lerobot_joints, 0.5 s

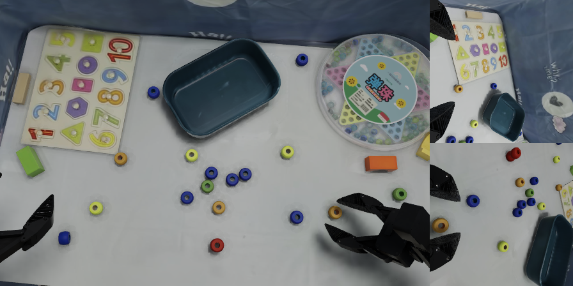R joints 32 -23 -14 -127 15 21 71, 278 -219 67, 30 62 -72, 90 -43 0, 50. L joints 57 8 49 -161 27 48 -33, 267 333 222, 78 -22 -59, -28 -96 -2, 92. Camera 193 16 878, 25 2 -97, 10 -100 0
{"right_j1.pos": 32.1, "right_j2.pos": -22.7, "right_j3.pos": -14.3, "right_j4.pos": -127.0, "right_j5.pos": 15.3, "right_j6.pos": 21.4, "right_j7.pos": 71.4, "right_grip.pos": 54, "left_j1.pos": 57.3, "left_j2.pos": 7.7, "left_j3.pos": 48.6, "left_j4.pos": -161.4, "left_j5.pos": 27.0, "left_j6.pos": 48.3, "left_j7.pos": -32.7, "left_grip.pos": 100}

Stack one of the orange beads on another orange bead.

{"right_j1.pos": 31.7, "right_j2.pos": -22.1, "right_j3.pos": -15.2, "right_j4.pos": -124.1, "right_j5.pos": 14.8, "right_j6.pos": 20.2, "right_j7.pos": 70.0, "right_grip.pos": 55, "left_j1.pos": 57.3, "left_j2.pos": 7.7, "left_j3.pos": 48.6, "left_j4.pos": -161.4, "left_j5.pos": 27.0, "left_j6.pos": 48.3, "left_j7.pos": -32.7, "left_grip.pos": 100}
